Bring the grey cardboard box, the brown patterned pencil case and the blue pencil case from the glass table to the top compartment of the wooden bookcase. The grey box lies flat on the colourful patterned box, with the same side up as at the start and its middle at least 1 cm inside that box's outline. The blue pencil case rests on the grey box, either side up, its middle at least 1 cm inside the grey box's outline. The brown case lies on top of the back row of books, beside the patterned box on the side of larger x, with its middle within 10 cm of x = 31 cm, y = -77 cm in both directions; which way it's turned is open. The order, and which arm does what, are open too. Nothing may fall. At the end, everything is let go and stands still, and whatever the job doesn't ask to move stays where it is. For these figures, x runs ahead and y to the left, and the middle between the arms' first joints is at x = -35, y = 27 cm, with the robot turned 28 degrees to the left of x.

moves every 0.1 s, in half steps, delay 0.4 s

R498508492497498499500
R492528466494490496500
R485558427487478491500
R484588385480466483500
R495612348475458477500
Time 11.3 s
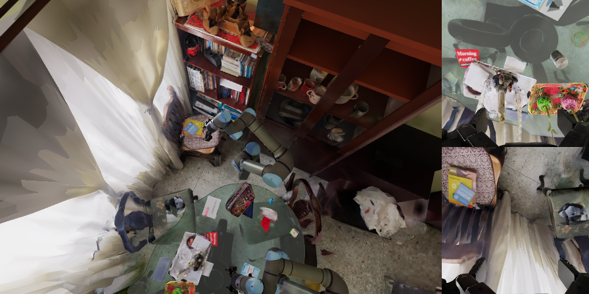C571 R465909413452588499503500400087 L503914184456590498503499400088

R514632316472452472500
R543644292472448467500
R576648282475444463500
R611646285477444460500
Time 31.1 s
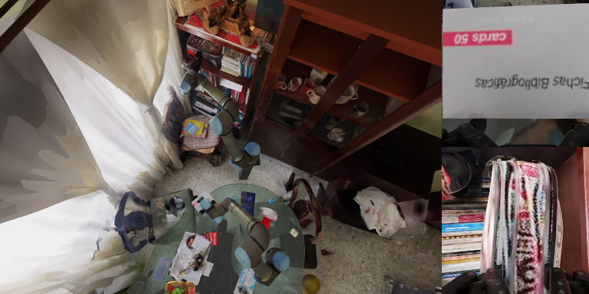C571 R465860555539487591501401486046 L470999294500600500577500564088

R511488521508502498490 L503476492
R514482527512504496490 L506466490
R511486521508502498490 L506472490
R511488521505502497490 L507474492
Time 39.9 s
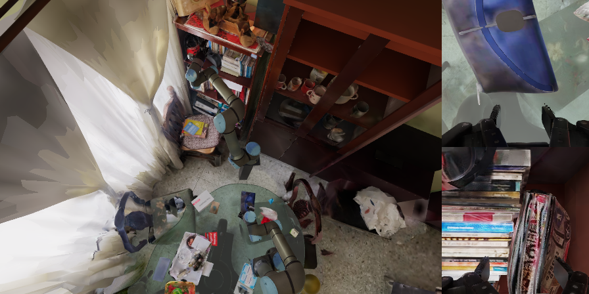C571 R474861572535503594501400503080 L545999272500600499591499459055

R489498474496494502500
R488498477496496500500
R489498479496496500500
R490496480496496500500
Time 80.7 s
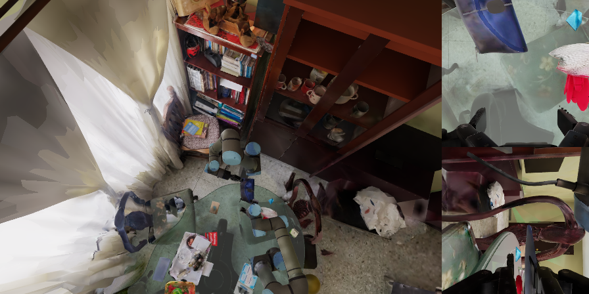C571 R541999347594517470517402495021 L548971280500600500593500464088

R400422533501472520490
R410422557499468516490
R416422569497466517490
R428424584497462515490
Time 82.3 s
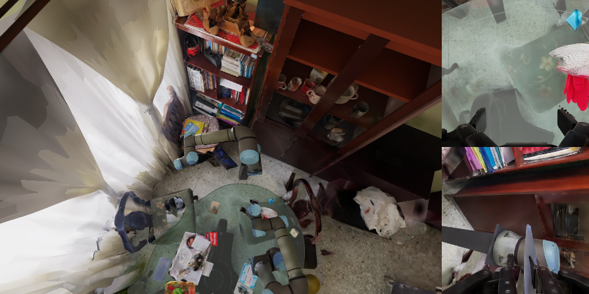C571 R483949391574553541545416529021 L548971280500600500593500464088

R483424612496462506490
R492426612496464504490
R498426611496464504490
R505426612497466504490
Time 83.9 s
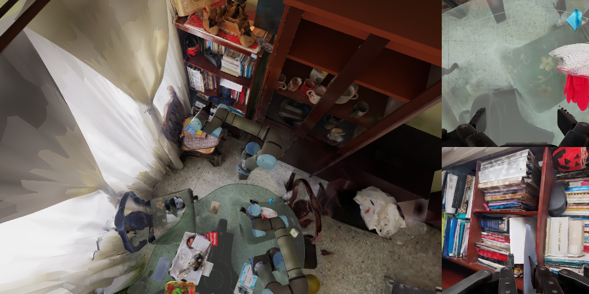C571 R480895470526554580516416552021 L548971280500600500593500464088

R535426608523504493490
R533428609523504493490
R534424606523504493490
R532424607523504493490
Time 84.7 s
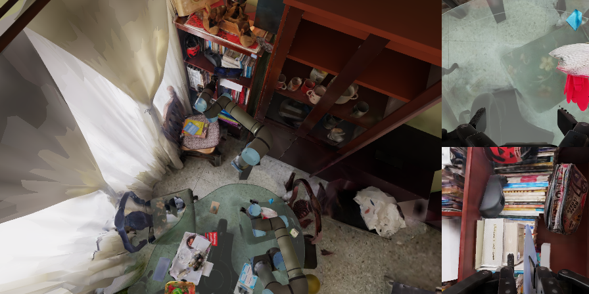C571 R491868509532528591508404527021 L548971280500600500593500464088

R505488518
hold
hold
hold
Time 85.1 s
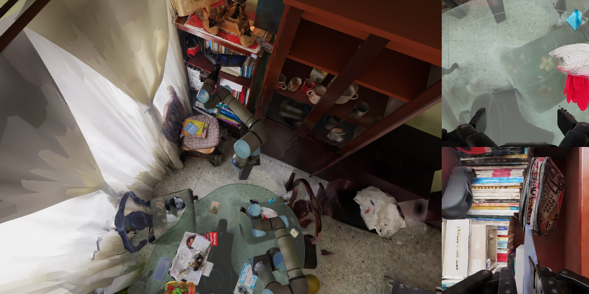C571 R495858524534516593505401516021 L548971280500600500593500464088

R507498510503502501490
R514498520504504500490
R521498528505506497490
R514498520504504498490
R514498520504506498490
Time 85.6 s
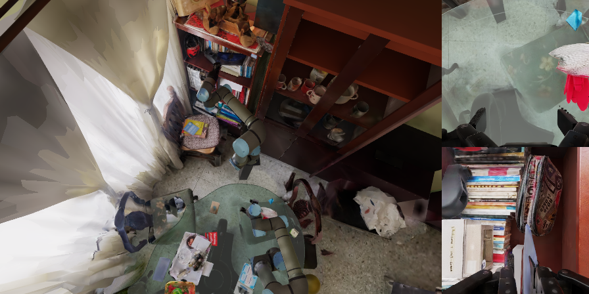C571 R495857526534515593504401514021 L548971280500600500593500464088

R515498521504506500490
R521498528505508497490
R514498520504504498490
R514498520504506498490
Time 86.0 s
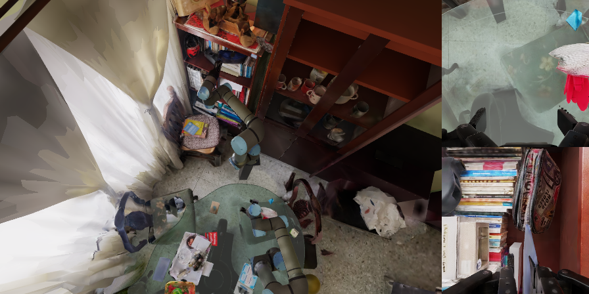C571 R498857529537512592504401512021 L548971280500600500593500464088

R515498521504506498490
R521498528505508497490
R514498520
R514498520504504498490
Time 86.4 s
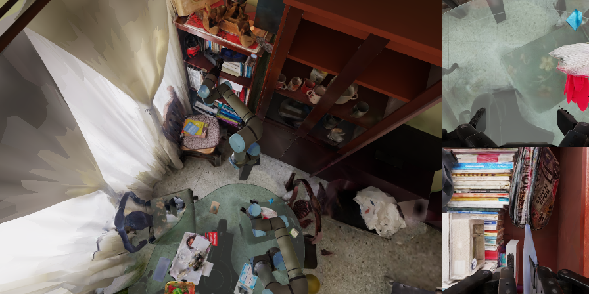C571 R501856533541509591503400509021 L548971280500600500593500464088

R515498521504504498490
R520498530505506497490
R513500520504506498490
R514498520504506498490
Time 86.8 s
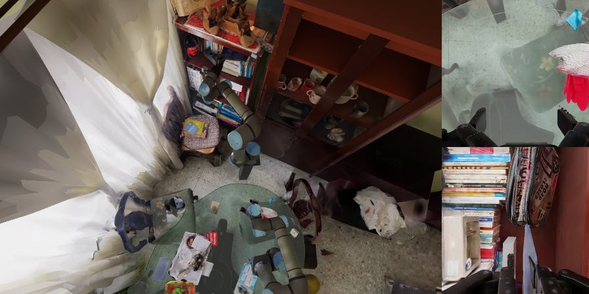C571 R503856537544507590502400506021 L548971280500600500593500464088

R517498520506506499490
R521498528506506499490
R513500520504504498490
R513498520502504499490
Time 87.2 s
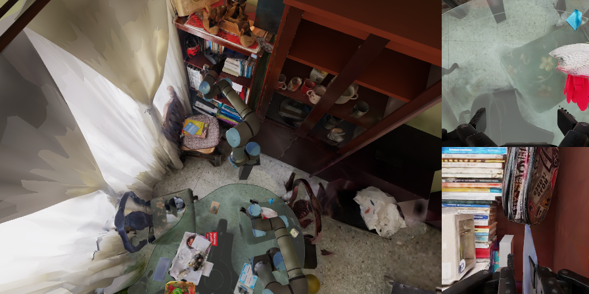C571 R506856541547504588501400504021 L548971280500600500593500464088

R515498521504504498490
R521498528504506498490
R514500520
R513500520502504499490
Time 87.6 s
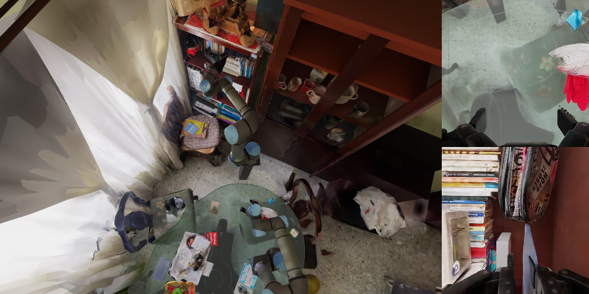C571 R509856545549501587500400501021 L548971280500600500593500464088

R515500521
R519498529502504499490
R513498520
R514500522
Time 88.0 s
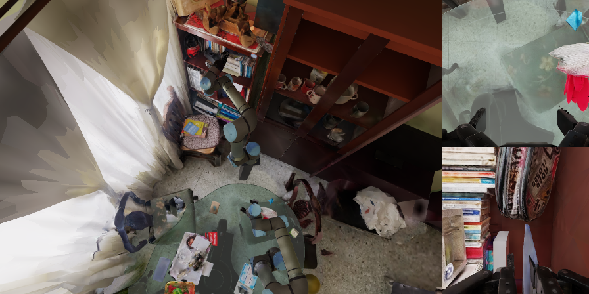C571 R511855548552499585499400499021 L548971280500600500593500464088

R514500524
R520500530500502500490
R513500520
R513500520
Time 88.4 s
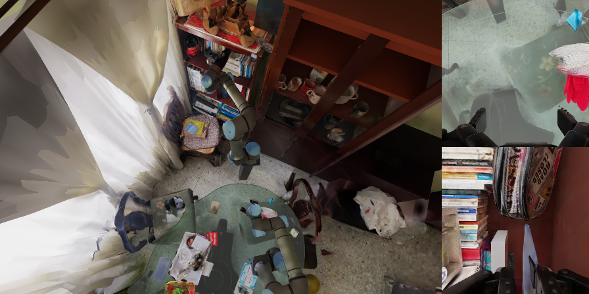C571 R514855552553498585499400498021 L548971280500600500593500464088

R514500522
R517500529
R513502520
R514500522
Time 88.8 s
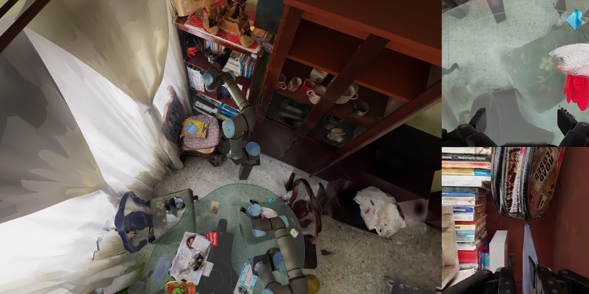C571 R517855556554498584499400498021 L548971280500600500593500464088

R514500524500502500490
R518500531
R513500520
R513500520
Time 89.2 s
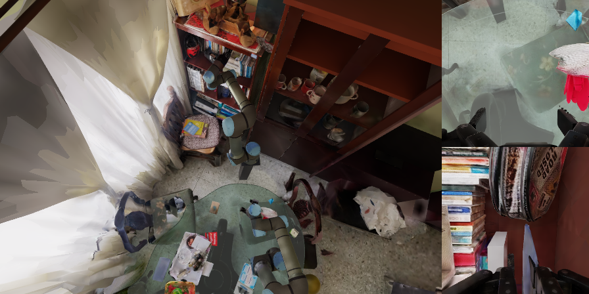C571 R519855560554498584499400498020 L548971280500600500593500464088

R514500522498502501490
R517500529
R513500520
R513502520
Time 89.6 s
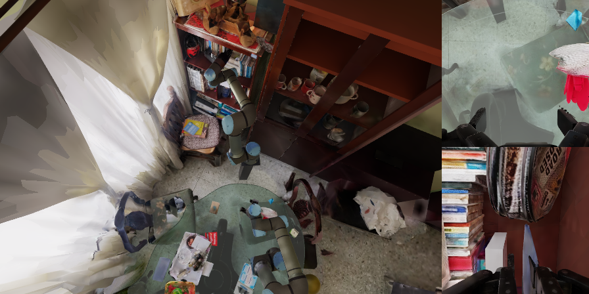C571 R522855564555498584499400498020 L548971280500600500593500464088

R514504524497500504490
R516504528
R514506527496500504490
R514508527495500503490
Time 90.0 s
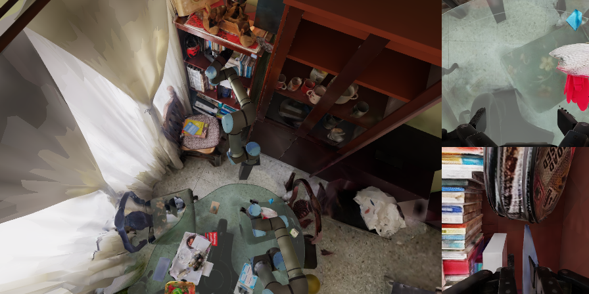C571 R524855568556499583499400499020 L548971280500600500593500464088

R511508521495500503490
R509510518493500504490
R508514516492500506490
R507510514494500505526
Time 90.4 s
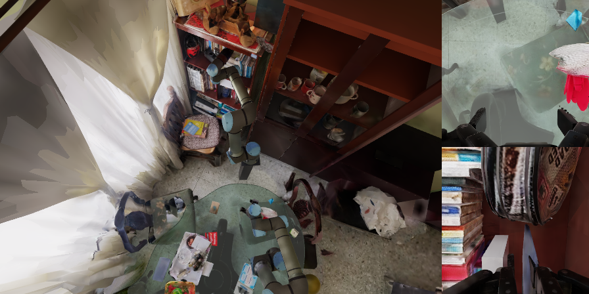C571 R526855572556501583501400501020 L548971280500600500593500464088

R504500504497500504526
R503498501500500500526
R503500501500500500517
R502498499500500500505
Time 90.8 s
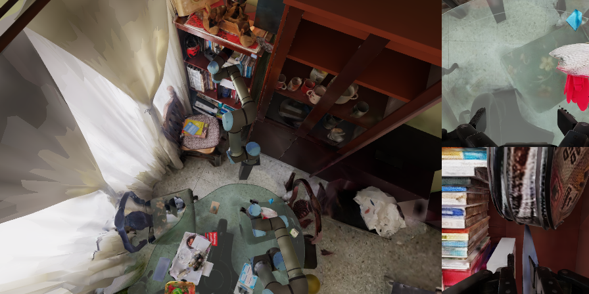C571 R528858576556507583504400505020 L548971280500600500593500464088

hold
hold
hold
hold
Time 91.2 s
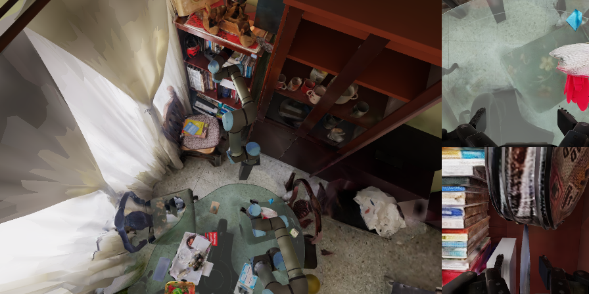C571 R528858576556507583505400506046 L548971280500600500593500464088

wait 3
R500500500500500500509
R500500500500500500509
R500500500500500500509
hold
hold
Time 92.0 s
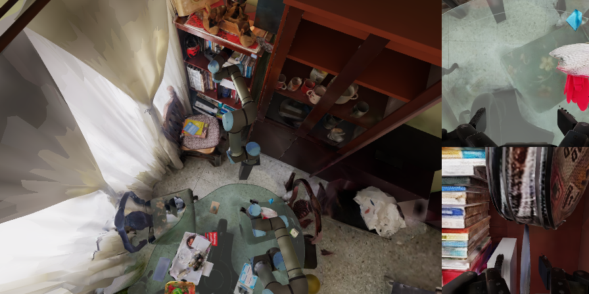C571 R528858576556508583505400506046 L548971280500600500593500464088

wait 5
R495502489
R488504481
R482504473
R480504474
R481504471
R481504471
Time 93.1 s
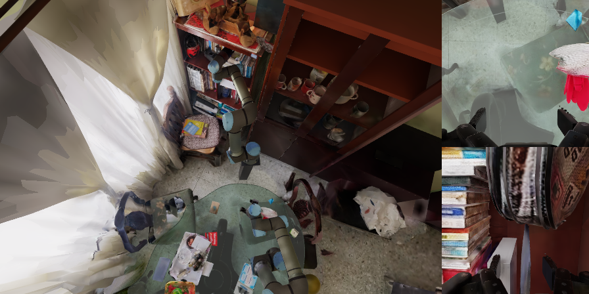C571 R528858575556508583505400506055 L548971280500600500593500464088

R481502471500498500500
R481502471500496500500
R481504471500494500500
R482504473
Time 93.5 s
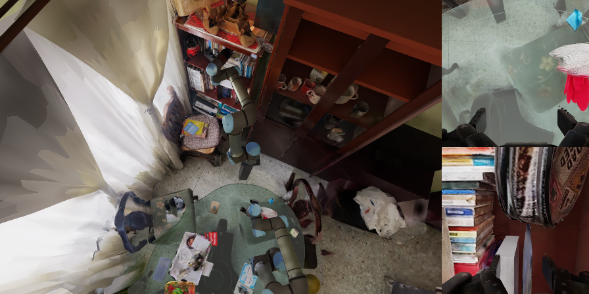C571 R524859571556508583505400506055 L548971280500600500593500464088

R483504475500494500500
R482502473498494501500
R481502471498492501500
R481502471498494501500
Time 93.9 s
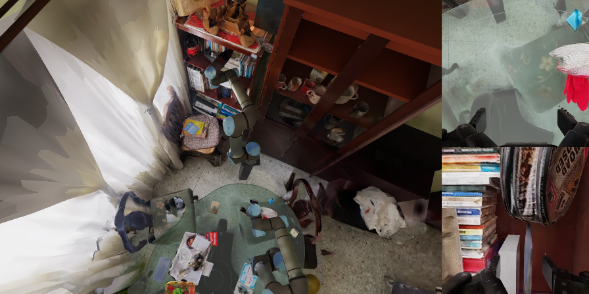C571 R521859566554508584505400507055 L548971280500600500593500464088

R482504473500494500500
R482504473500494500500
R481504471500494500500
R482502473498494501500
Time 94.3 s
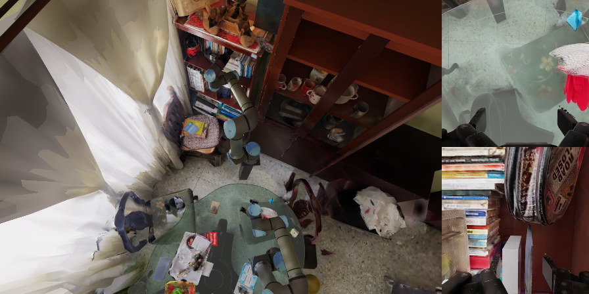C571 R518860561550509586505400508055 L548971280500600500593500464088

R482502473498494501500
R482504473498492501500
R481504471500492500500
R482504473501494502500
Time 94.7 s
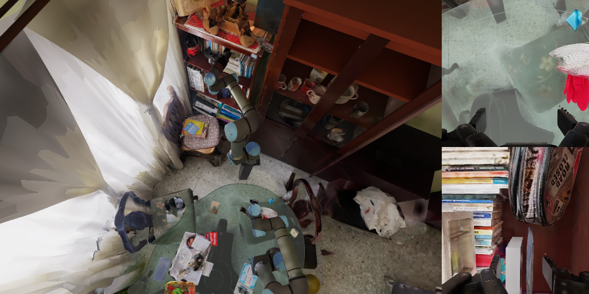C571 R515861556547509588505400508055 L548971280500600500593500464088

R487502484
R490500485498496501500
R490498485
R488496481496496502500
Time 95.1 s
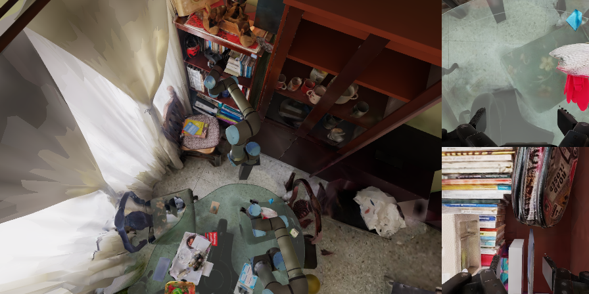C571 R512861551543510590505401509055 L548971280500600500593500464088

R487496484498496501500
R490496485
R489498488498496501500
R492498488
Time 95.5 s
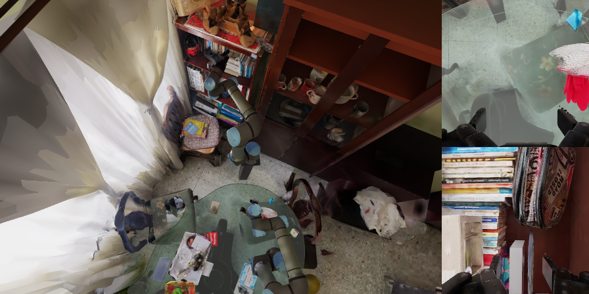C571 R510861548541511590505401510055 L548971280500600500593500464088

R495500491
R486490482496494500500
R480480470492492502500
R482480473495492503500
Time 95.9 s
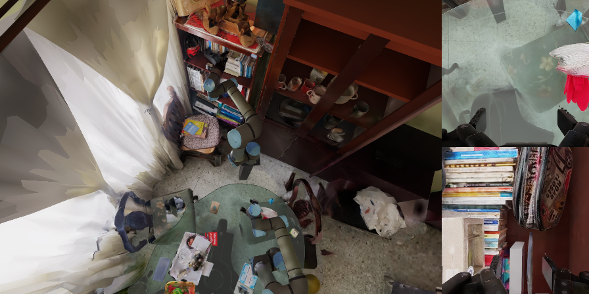C571 R508860545540512591506401511055 L548971280500600500593500464088

R491490487
hold
hold
hold
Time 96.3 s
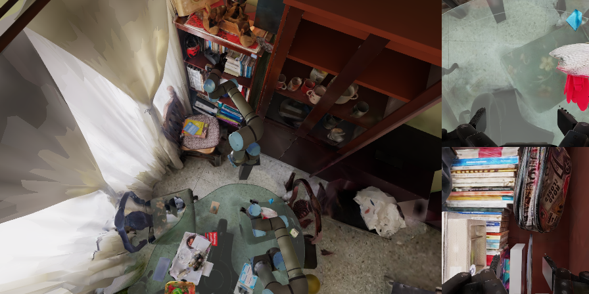C571 R506858542536516592506401514055 L548971280500600500593500464088

hold
hold
hold
hold
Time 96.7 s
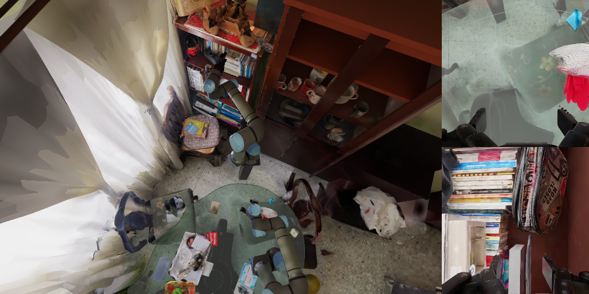C571 R506857541535516592507401514055 L548971280500600500593500464088

hold
hold
hold
hold
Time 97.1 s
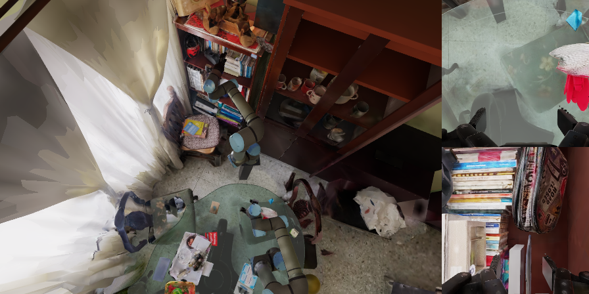C571 R506857541535516592507401514055 L548971280500600500593500464088

hold
hold
hold
hold
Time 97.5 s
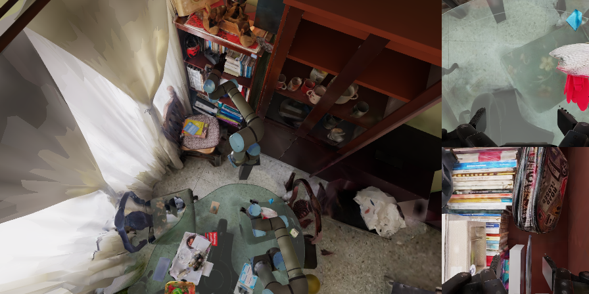C571 R506857541535516592507401514055 L548971280500600500593500464088

done
